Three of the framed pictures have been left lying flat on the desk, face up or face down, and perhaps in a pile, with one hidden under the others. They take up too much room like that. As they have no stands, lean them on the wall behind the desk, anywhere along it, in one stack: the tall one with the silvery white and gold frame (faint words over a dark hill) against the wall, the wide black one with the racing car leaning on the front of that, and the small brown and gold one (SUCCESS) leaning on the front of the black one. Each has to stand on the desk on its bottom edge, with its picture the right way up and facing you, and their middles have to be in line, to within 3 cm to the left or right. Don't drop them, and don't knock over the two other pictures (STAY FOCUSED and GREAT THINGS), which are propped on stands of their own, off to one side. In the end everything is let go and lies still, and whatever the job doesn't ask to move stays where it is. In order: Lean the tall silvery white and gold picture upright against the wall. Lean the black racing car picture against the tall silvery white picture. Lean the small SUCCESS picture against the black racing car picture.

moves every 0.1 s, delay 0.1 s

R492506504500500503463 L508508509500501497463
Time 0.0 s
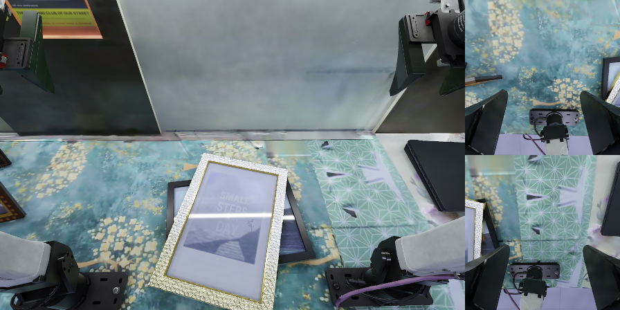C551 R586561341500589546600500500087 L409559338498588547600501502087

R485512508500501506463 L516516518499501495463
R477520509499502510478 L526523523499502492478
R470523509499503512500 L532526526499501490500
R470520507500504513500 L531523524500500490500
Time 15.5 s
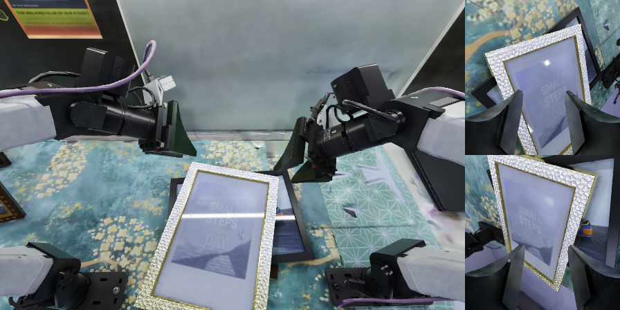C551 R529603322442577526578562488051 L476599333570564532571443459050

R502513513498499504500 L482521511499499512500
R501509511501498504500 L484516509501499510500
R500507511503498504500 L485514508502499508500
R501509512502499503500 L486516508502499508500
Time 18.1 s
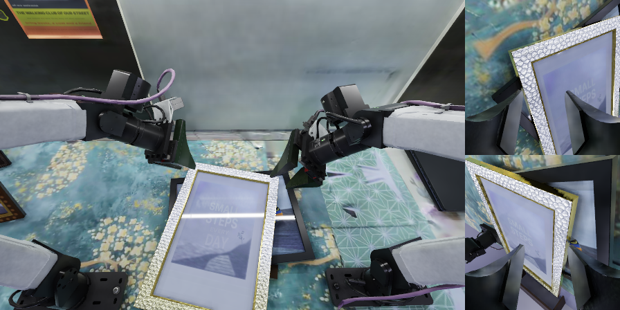C551 R529615326439577517574564480051 L473614336563573527577449461050

R502500505 L491505504502499504500
R502500505 L491505504502499504500
R502500505 L491505504502499504500
R502500505 L491505503502499504500
R502500505 L491505503502499504500
R501499504 L491505503502499504500
R500499503 L492505503502499504500
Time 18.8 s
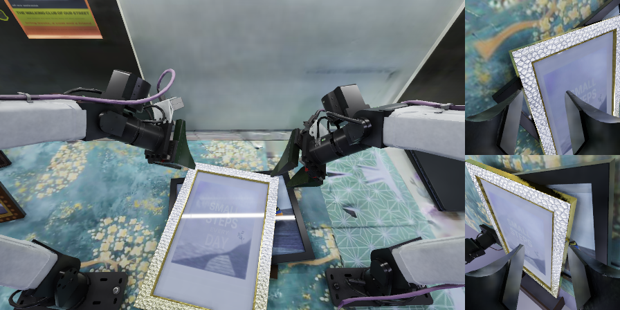C551 R530615327439577518574564481051 L473614336563573528577449461050

R500499502 L492505503502499504500
L492505503502499504500
L492504503502499504500
L492504503502499504500
R499505499500501499500 L494510500501499505500
R499511497499501498500 L496516497500500505500
R500518495498501497500 L495522497500500506500
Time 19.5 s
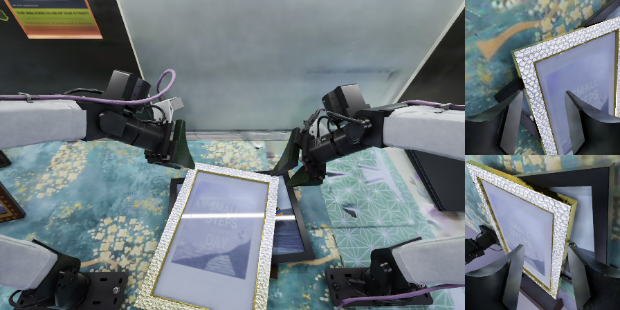C551 R530615327438576519574564482051 L472615336562574528577450461050

R502523494496502496500 L494524497500500506500
R501521496497502496500 L495520500501499505500
R499517499499502496500 L497515503502499504500
R497513500500502497500 L499511504503499503500
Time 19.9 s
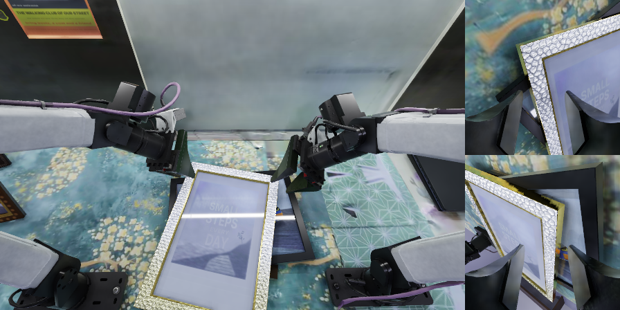C551 R530621326440578517575563480051 L472621334559576526579451462050

R495511500 L501510503503498502500
R494510500 L501509502502498502500
R494509500 L502508502501498502500
R493507500 L502505503501498502500
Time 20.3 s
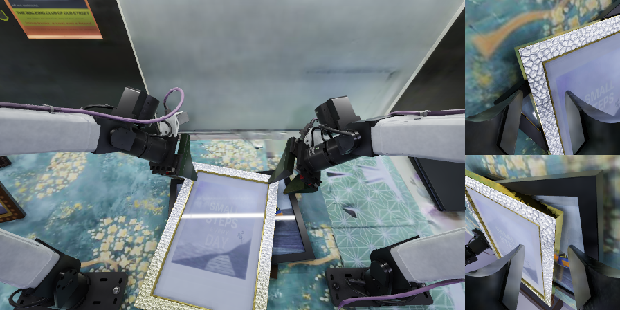C551 R529623327440578518576562481051 L473623334560576526578452461050

R493505501500502498500 L502505502501497502500
R493502502 L502504501500498502500
R493500503501502499500 L502503500
R494500503 L500503501500498502500
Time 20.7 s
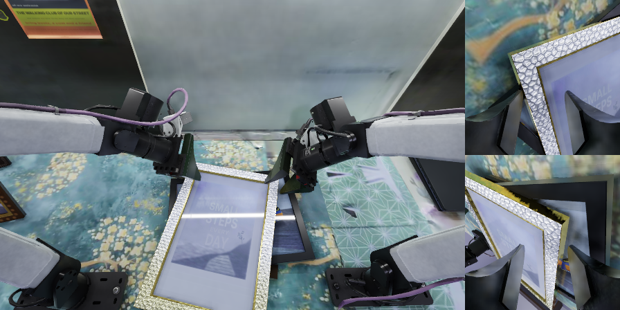C551 R527623327440578518576563481051 L475623334560575527578452460050

R493498504501502500500 L502502500500498501500
R493497504501502501500 L504500499500499500500
R491495505501501502500 L506499498499500499500
R490494506502501502500 L508498498499501498500
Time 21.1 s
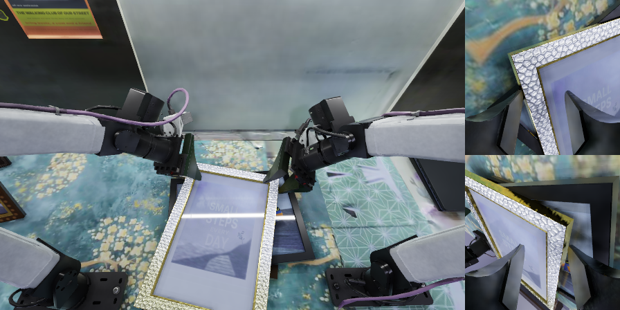C551 R526623328440577518575563482051 L476623334560575527578452461050

R490494506502501502500 L508498498
R490494506502501502500 L508498498
R490494506502501502500 L508498498
R490494506502501502500 L508498498
R490494506502501502500 L508498498
R490494506502501502500 L508498498
R490494506502501502500 L508498498
R490494506502501502500 L508498498
R482484510505499507500 L517491492498504493500
R474474514508498512500 L527484487497508488500
R473467514509497514500 L527479488498508486500
R472460514510497516500 L527473490500507484500
R474457511509498517500 L527466492501507482500
R476455509508498517500 L527459495503506479500
R476449518510498520500 L530453503503506476500
R476444527511498523500 L533449511503505472500
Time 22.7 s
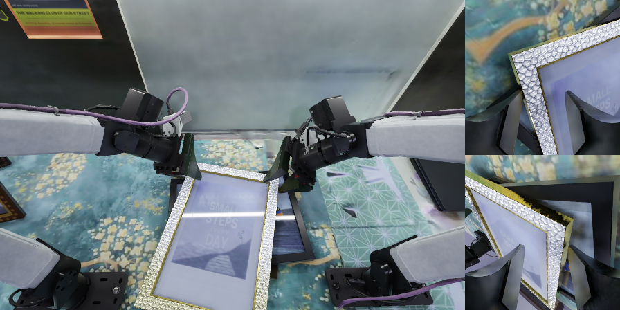C551 R526622328439577519575564481051 L476623334560574528578451462051

R479447537511498524500 L535449521503506471500
R480448543513497523500 L535449527503506471500
R479454538512495521500 L535453524503508474500
R478457533512494520500 L534456519503509476500
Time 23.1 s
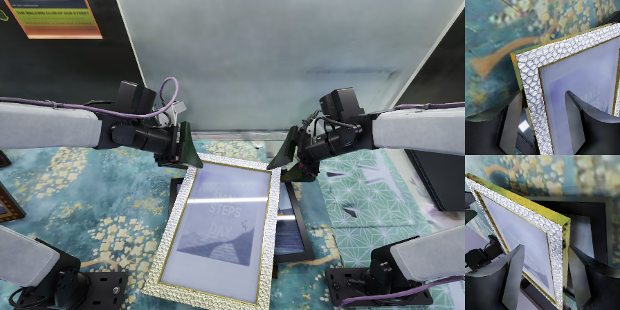C551 R529619335436573525569569478051 L477619341567567532574442466051

R477457528512493519500 L533458514503509477500
R477457526511493519500 L532459512503510478500
R476457525511493518500 L531460509503510479500
R475458522511493518500 L530461507503511480500
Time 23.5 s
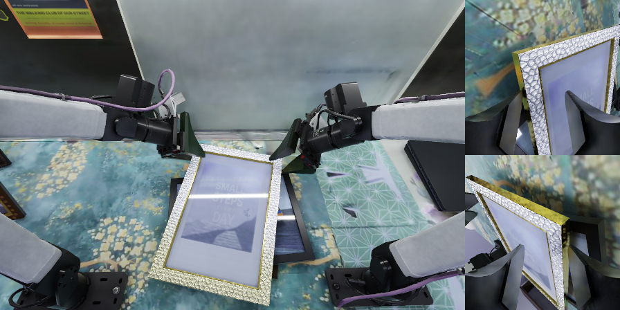C551 R530618341435571527567571478051 L478617348570563534571437468051

R474459517511492517500 L530463502503511482500
R475460516510492517500 L528464500502511482500
R476460516510493517500 L527466500502510483500
R477460518510494517500 L526466501501510483500
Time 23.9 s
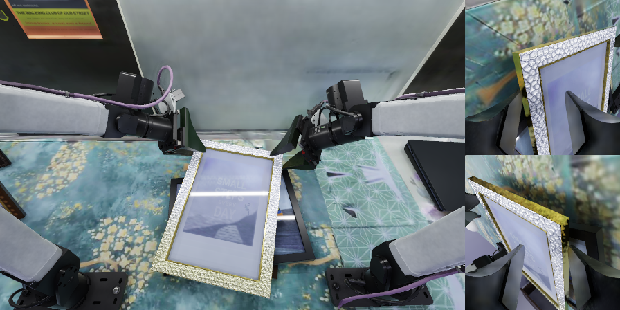C551 R531617344434569529566572478051 L478616350572560535569435468051

R478460517510494517500 L525467502501510483500
R476461515509494516500 L525468500501510484500
R476462513509493516500 L525468497502510485500
R475463511508493515500 L525469495502510486500
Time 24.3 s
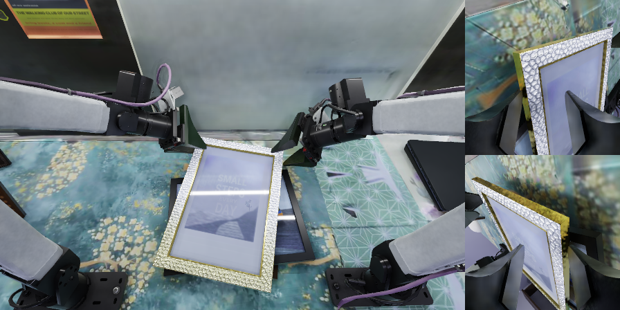C551 R532617346433568531564573479051 L479616352574558534568433470051

R475463510508493515500 L525469495502510486500
R475463510508493515500 L524469495502511486500
R475463510508493515500 L524469494502511486500
R475463510508493515500 L525469494502511486500
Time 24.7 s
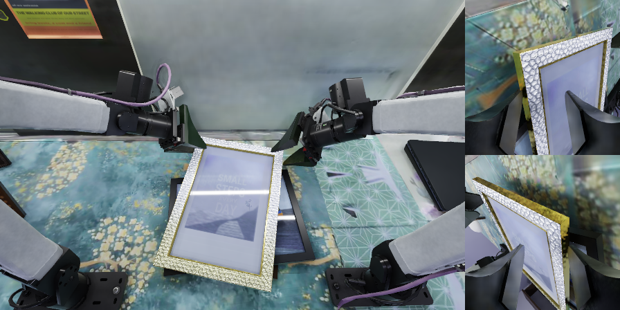C551 R532617346433567531564574479051 L479615353574558535567433470051

R475463510508493515500 L525469494502510486500
R475463510508493515500 L525469494502510486500
R477456509511495513500 L525460490506512485500
R478449508514497512500 L525452486509514484500
R477442502515498511500 L523443482514515483500
R477437494517499510500 L521436479518517482500
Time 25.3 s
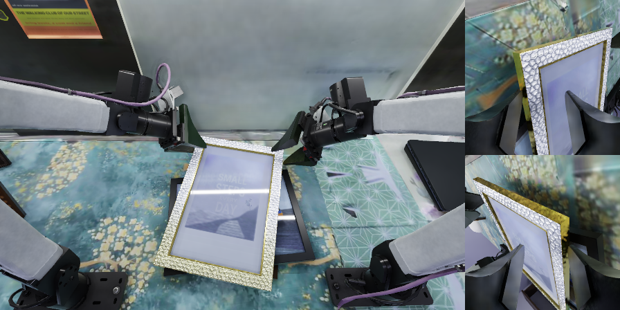C551 R532615347433567533564574480051 L479614353574557535567432469051

R477430488519499509500 L519427473522519481500
R478429482520499509500 L518424469524520482500
R477427480521499509500 L517423465525521483500
R478444484515497510500 L518437469520520485500
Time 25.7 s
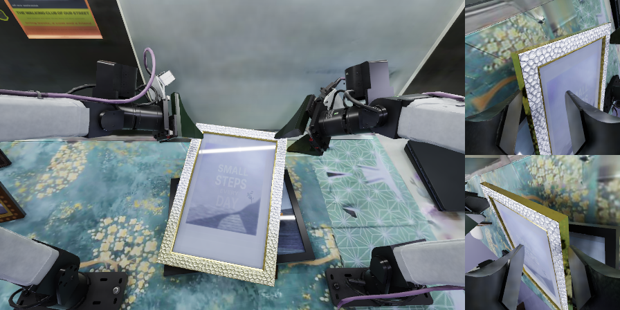C551 R532600345436560547565576492051 L478601351579546541561435455051

R478444484516497510500 L516438468521520486500
R476440483518496510500 L514440465522520486500
R474428480524495510500 L511435461525520487500
R473418478529493510500 L509430460528519487500
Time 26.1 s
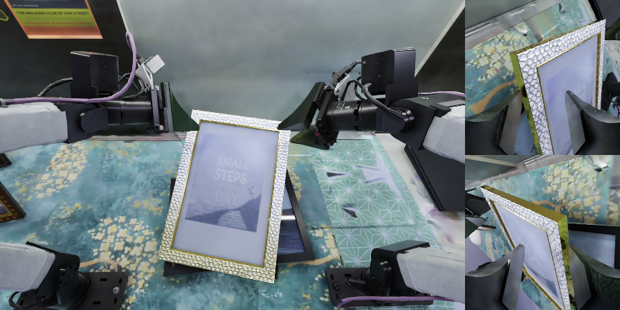C551 R531589342438553558566575502051 L477590348583535544556440442051

R475432484523493511500 L512443466522518489500
R475429484524491510500 L511447465522516491500
R474424484528489509500 L509446464524515492500
R475429485526489509500 L510451466522514492500
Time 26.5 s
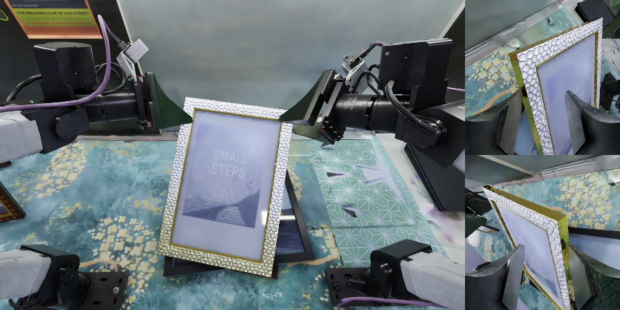C551 R530578338438543565566573514051 L475580344585525547553449432051

R475419483530489510500 L509446465526513492500
R477431486525489511500 L512457471520514493500
R476425482529488511500 L510455467523512494500
R477431485525489512500 L511460471520513494500
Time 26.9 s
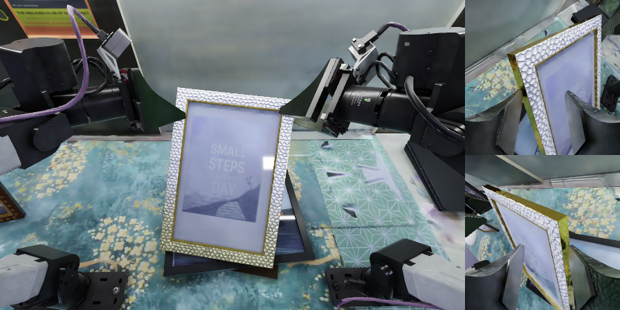C551 R528570336437535569567569527051 L474573340585516550552458426051

R476421480530488512500 L509454466524511494500
R477426483527488513500 L510458471521512495500
R478432485523489513500 L511463473518512495500
R478433481525488513500 L512462469521512495500
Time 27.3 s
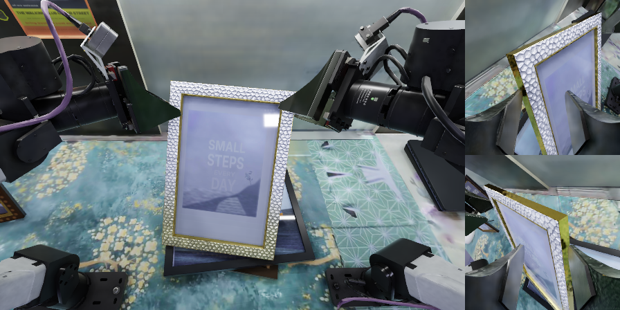C551 R527565334435528571568564536051 L472568337584510553553466422051

R477431474529487512500 L511459462525512495500
R478433475527487512500 L511461463523512496500
R479436472529486512500 L512460461524512496500
R479444471528485510500 L512463460525512497500
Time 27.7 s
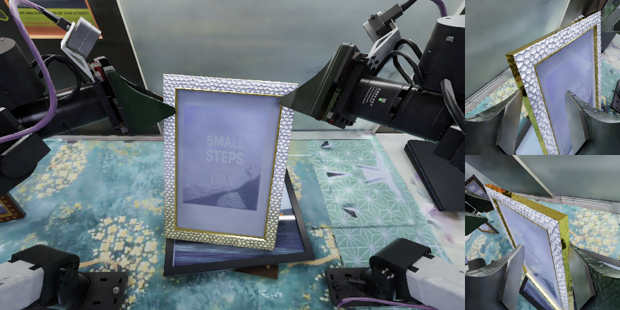C551 R526559331434519572567558546051 L471562333584502554553477418051

R479446467531484509500 L511471458523511499500
R480447465532484509500 L510476457521511501500
R482448464533484509500 L511477459521511502500
R483451463533484509500 L512479459522511502500
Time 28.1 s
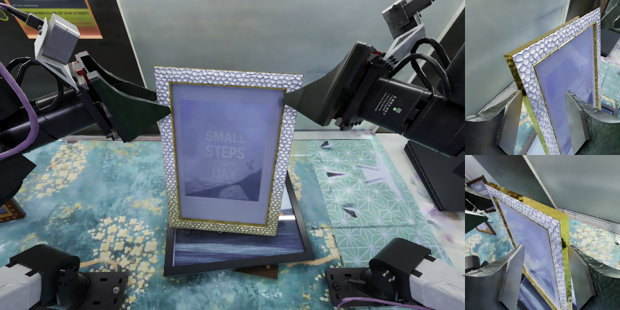C551 R525553326431507572567545560051 L471557327583493555554492416051

R485456462532484508500 L513477459524511501500
R486460461531484508500 L513474459527511500500
R485462460528483508500 L513473461525512500500
R484464459525482508500 L513471462524512499500
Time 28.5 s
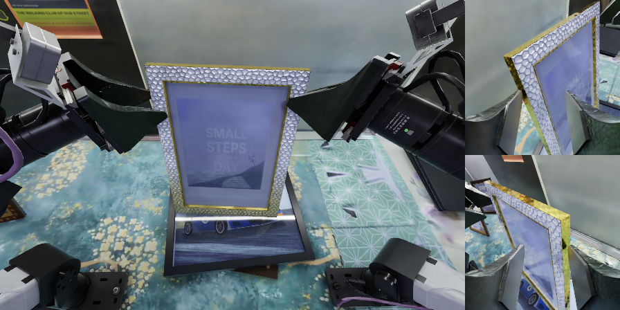C551 R525549321429492570566527570051 L471553321583485554555509417051

R481449469520480509500 L513454475521511496500
R479435479516478510500 L513439486518509494500
R477436495514477510500 L514440499517509494500
R476441504515477510500 L514443508517509493500
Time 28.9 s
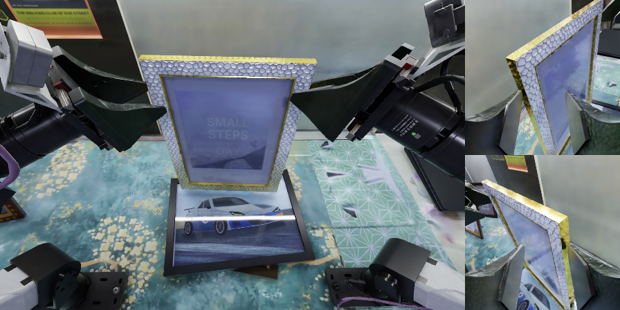C551 R526543322429486568566518573051 L472548322582481554557517420051

R475455492513475509500 L513455500516511494500
R474463491511475507500 L512461500515511495500
R475461492511476507500 L513458499515512495500
R476459500512477507500 L515454503516512494500
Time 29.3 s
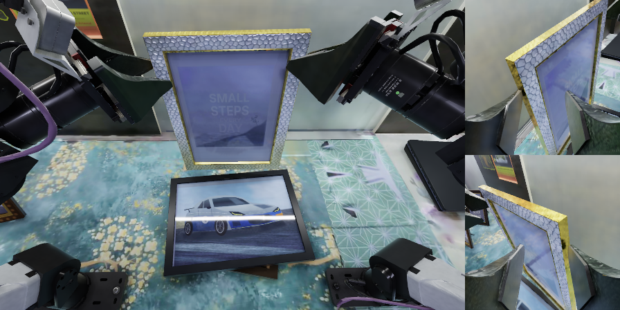C551 R526540334429484568567516573051 L472547333578480560563517424051

R477460490512478507500 L515454494516513495500
R476461491512478506500 L516454495516513495500
R474461493511478506500 L517454498516513495500
R474458498512478506500 L518450503517512494500
